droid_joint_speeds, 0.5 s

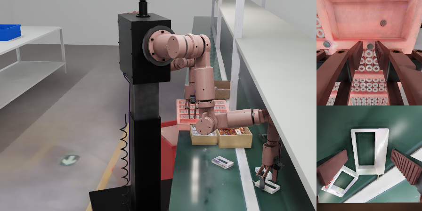R joints -92 83 140 -94 14 103 33, 384 -550 7, 1 0 -100, -92 -39 -1, 78. L joints -99 -109 142 -98 1 109 42, 327 162 50, 1 -2 -100, -94 33 -1, 23. Torso joints 181. Base. Camera -445 -1708 849, 27 90 -34, 96 -29 0

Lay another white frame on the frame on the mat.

[0.00, 0.00, 0.00, 0.00, 0.00, 0.00, -0.01, 0.45, 0.01, 0.00, 0.00, -0.01, 0.00, 0.01, 0.00, 0.89, 0.000, 0.000, 0.000, 0.009]
